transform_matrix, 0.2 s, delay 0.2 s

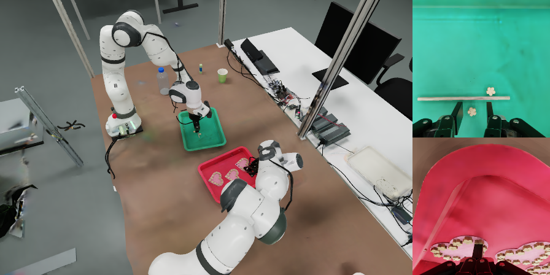R 525 -79 23, -38 52 -76, -80 -60 0, 0. L 373 296 37, 3 -2 -100, -18 -98 2, 33. Camera 48 -609 1196, 24 56 -79, 92 -40 0
right matrix: 0.459 -0.801 -0.385 0.525 -0.610 -0.599 0.519 -0.079 -0.646 -0.003 -0.763 0.023; gripper: 0.000
left matrix: 0.984 -0.175 0.026 0.373 -0.175 -0.984 -0.023 0.296 0.030 0.018 -0.999 0.037; gripper: 0.033

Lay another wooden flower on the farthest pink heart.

right matrix: 0.458 -0.801 -0.385 0.523 -0.614 -0.598 0.515 -0.081 -0.643 0.001 -0.766 0.018
left matrix: 0.984 -0.174 0.023 0.369 -0.174 -0.985 -0.019 0.299 0.025 0.015 -1.000 0.035
